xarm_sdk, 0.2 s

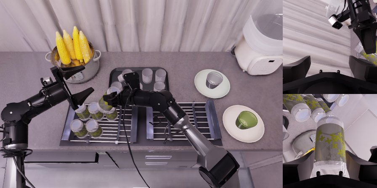R 356 109 265, 34 81 -47, -58 58 58, 57. L 356 181 378, 63 -77 -11, -33 -14 -93, 85. Camera 10 -11 859, 51 1 -86, -1 -100 -1
right.set_servo_cartesian([356.5, 108.9, 264.8, 129.3, 41.7, -174.1])
right.set_gripper_position(568)
left.set_servo_cartesian([356.0, 181.0, 377.6, -96.7, -19.8, -138.3])
left.set_gripper_position(846)

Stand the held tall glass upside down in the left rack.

right.set_servo_cartesian([335.7, 120.3, 262.2, 142.7, 48.6, -162.0])
right.set_gripper_position(404)
left.set_servo_cartesian([375.5, 172.2, 380.0, -96.4, -12.7, -139.9])
left.set_gripper_position(845)
